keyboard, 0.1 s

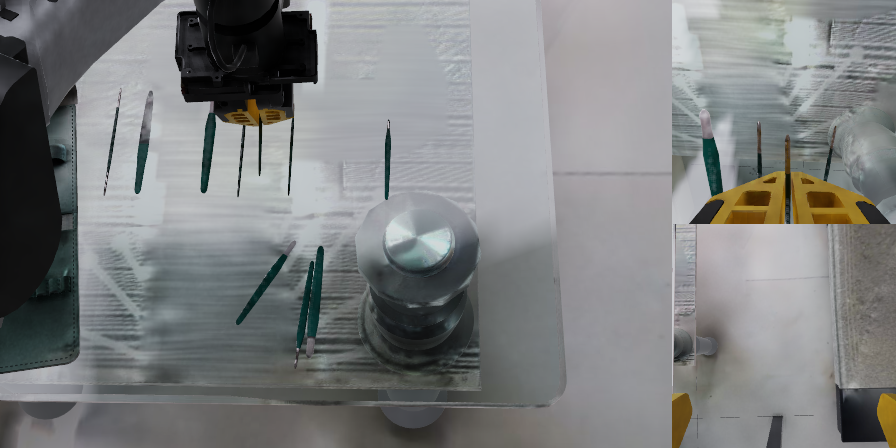R 368 391 272, 2 87 49, 100 1 -6, 94. L -99 667 436, -1 100 -1, 100 1 3, 1. Camera 696, -5 89 45, 100 6 0

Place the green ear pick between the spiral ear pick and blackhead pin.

L> a1 f4 s1 x1
